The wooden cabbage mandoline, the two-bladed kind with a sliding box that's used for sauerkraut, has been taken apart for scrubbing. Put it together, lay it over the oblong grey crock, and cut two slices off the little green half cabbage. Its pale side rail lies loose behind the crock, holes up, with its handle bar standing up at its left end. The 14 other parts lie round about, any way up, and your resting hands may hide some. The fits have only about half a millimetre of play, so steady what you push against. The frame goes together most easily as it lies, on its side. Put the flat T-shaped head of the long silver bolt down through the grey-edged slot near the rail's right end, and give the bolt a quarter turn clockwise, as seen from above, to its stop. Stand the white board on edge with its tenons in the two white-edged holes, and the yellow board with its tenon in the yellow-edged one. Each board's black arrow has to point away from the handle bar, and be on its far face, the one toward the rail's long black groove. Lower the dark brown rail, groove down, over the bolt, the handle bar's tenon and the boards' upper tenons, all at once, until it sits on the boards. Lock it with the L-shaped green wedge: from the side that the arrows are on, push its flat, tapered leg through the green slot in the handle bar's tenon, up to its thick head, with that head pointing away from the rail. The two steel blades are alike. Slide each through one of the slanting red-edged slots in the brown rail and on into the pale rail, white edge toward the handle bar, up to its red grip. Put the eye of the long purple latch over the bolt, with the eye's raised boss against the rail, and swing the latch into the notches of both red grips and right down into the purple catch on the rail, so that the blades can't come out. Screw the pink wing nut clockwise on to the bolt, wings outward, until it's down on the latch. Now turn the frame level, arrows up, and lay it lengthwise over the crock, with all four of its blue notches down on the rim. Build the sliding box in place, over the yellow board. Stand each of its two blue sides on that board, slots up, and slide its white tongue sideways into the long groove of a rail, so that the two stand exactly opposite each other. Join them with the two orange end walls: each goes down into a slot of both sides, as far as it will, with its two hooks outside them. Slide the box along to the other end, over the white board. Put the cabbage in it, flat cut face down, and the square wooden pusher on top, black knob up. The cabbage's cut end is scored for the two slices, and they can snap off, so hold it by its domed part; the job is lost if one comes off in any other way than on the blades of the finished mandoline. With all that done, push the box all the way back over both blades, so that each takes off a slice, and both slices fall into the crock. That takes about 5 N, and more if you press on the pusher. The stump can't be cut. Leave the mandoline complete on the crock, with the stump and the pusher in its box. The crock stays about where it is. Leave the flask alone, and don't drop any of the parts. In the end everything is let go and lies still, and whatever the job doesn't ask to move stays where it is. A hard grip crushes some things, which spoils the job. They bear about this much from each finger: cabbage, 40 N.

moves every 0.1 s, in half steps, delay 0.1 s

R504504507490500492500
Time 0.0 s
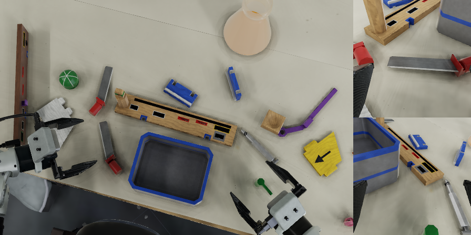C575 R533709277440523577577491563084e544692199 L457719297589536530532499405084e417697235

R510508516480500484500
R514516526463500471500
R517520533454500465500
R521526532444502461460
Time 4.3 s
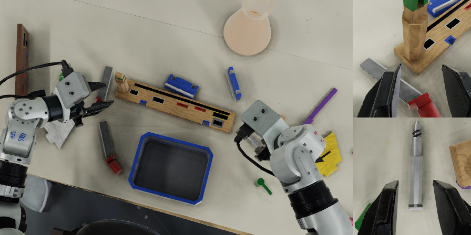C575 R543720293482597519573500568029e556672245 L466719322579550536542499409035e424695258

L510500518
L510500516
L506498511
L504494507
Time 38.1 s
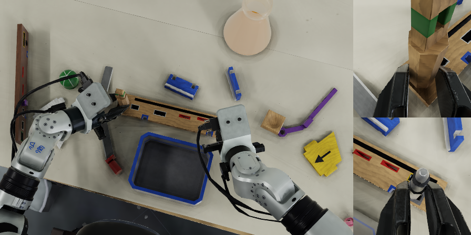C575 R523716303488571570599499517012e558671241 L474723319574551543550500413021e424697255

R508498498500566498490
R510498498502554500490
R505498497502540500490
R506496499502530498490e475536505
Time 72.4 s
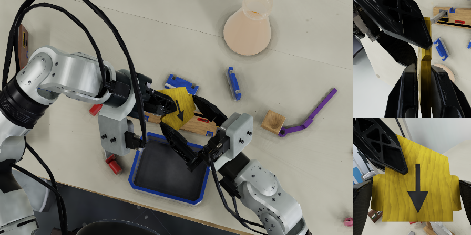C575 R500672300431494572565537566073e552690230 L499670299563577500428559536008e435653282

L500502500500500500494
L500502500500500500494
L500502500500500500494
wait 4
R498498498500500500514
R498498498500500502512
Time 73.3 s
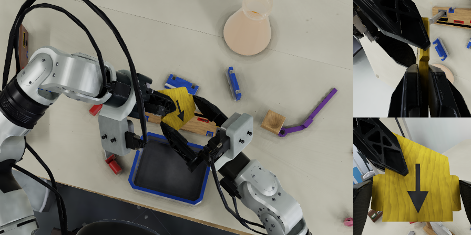C575 R500673300431495572566537566073e552690230 L499670299563578501427559536007e435654282

R506498490500500502509
R515500484
R527500474 L511494504487492497494
R534496466 L522490506476486493494
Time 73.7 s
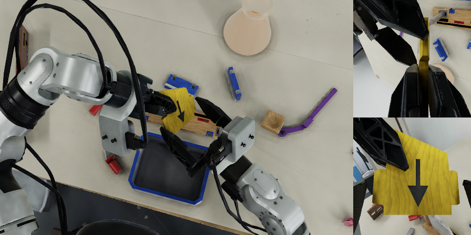C575 R501673298431495572566537565083e553689227 L499670299563577500427559535007e436654282

R549502471501502494500 L539494510457476489494
R561506481501506484500 L546498515448468487494
R591516484498512472500 L551508518440462488494
R617526485496518462500 L548514522439460491494
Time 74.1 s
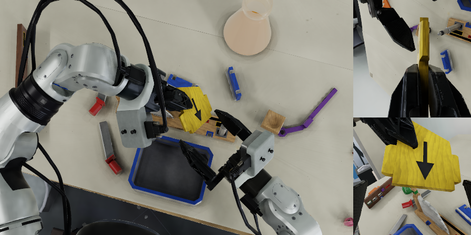C575 R510676293432501574570533564083e556685219 L506670300568572490428569510007e440655283

R634530485497522456500 L544524525440458495494
R638528486500522455500 L543530528442456496494
R630526486501520457500 L539540528443456500494
R626524487499520457500 L537546527444456504494
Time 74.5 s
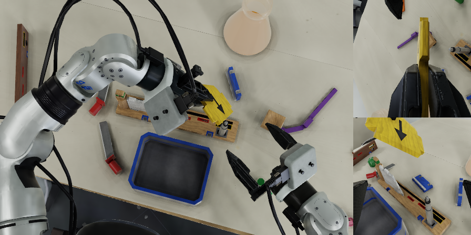C575 R532683290443520580582517554083e559677209 L515675303574565483433567467007e445659284

R600520491499516466500 L529556529444454508494
R578516493500512473500 L524564527445454512494
R546508496501508485500 L519574522446454516494
R526502496500504492500 L514580519447454520494
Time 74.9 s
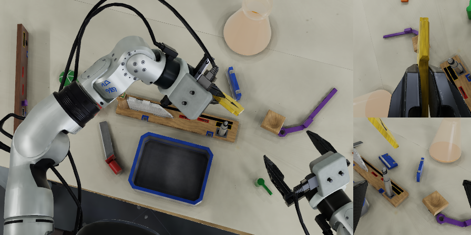C575 R547687288454530584588502547083e559674205 L520686307575563481445546430007e450664284

R512498497 L506588511450454523494
R508498498 L501592506453456527494
R508498500 L496584499460462525494
R508498500 L495574495468470523494
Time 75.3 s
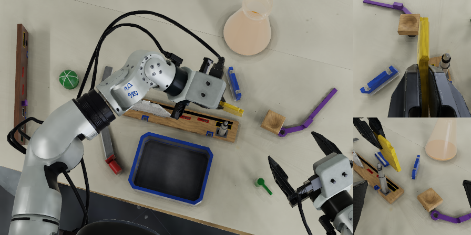C575 R548687288455531584588500547083e559673205 L522701308571567481462514408007e454669284

R506498499 L491552498481480516494
R504500499 L493536497488488511494e509518494
L496518499495494505494e503514497
L498504502
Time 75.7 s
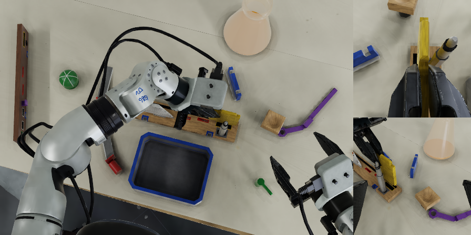C575 R549687288456531584589500546083e559673205 L521711307567571480474498404007e456672283

L499494504
hold
hold
hold
hold
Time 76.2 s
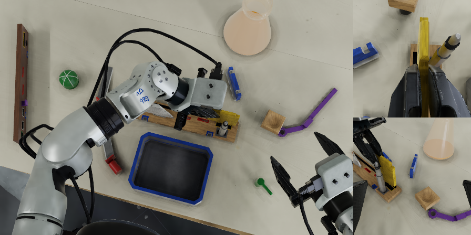C575 R549687288456531584589500546083e559673205 L521711307567571481474498403007e457673283

hold
hold
hold
hold
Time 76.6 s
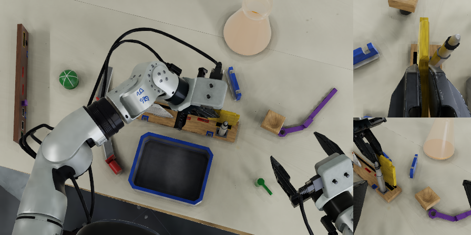C575 R549687288456531584589500546083e559673205 L521711307567572481474498403007e457673283

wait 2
L499502496
L498504492502500500494
L498508492
L497512495
L498512498
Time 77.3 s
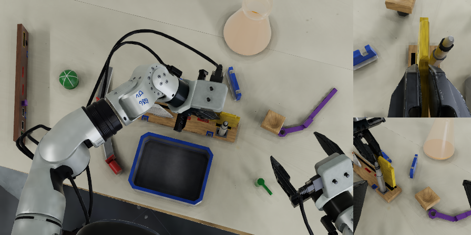C575 R549687288456531584589500546083e559673205 L521711306567572481473500404007e456673283

L498514498
L498512500
L498510500
L498510500
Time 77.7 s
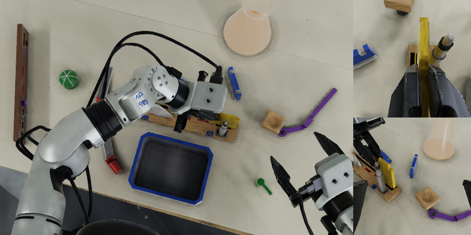C575 R549687288456531584589500546083e559673205 L521712306567571481473500404007e455674282

L498508498
L500508498
L500508498
L498506500
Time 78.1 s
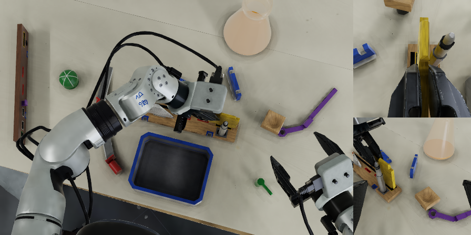C575 R549687288456531584589500546083e559673205 L521712306567571481473500404007e455674282

L498504500
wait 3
L500502500
L500504498
L500506498
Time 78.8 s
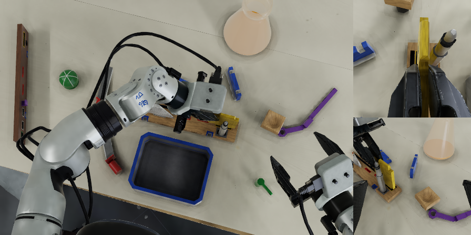C575 R549687288456531584589500546083e559673205 L521713306567572481474499403007e455674282

L502504498
L502502500
L502502500
L500504500
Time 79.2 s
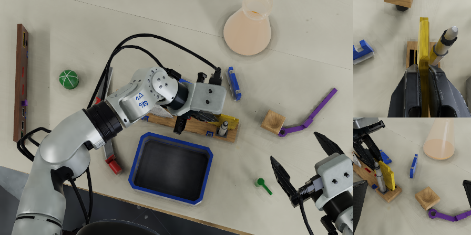C575 R549687288456531584589500546083e559673205 L521714306567572481474499403007e456674282

L500504500
L502504500
L502504500
L500506500
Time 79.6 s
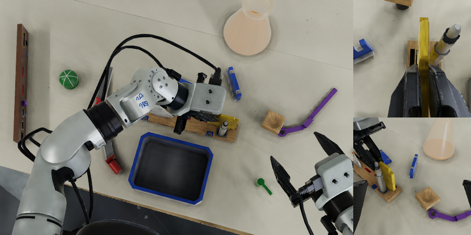C575 R549687288456531584589500546083e559673205 L521714306567572481474499403007e456675282

L500508500
L500510500
L500510500
L500506500
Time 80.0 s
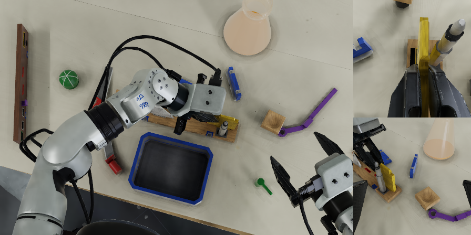C575 R549687288456531584589500546083e559673205 L521716306567571481474499403007e456675282

L500504500
L498504500
L498504500
hold
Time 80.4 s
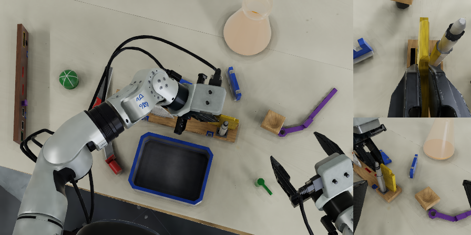C575 R549687288456531584589500546083e559673205 L521716306568571481474500404007e456675282

L498504500
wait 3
L500502498502500502515
L500502498502500502515
L494492499500500500511
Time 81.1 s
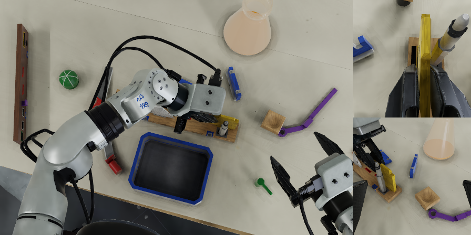C575 R549687288456531584589500546083e559673205 L521717306567572482474500403014e456676282

L492476502
L482466504
L478458503
L475452505
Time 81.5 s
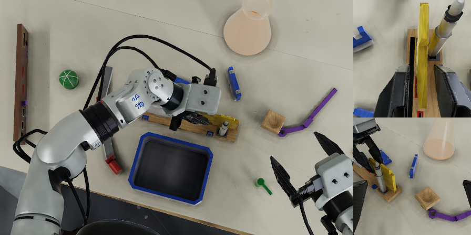C575 R549687288456531584589500546083e559673205 L517716307566573483475499403020e453675282

L474448504499504494500
L479434515504498489500
L483424524508492482500
L474422549507468474500
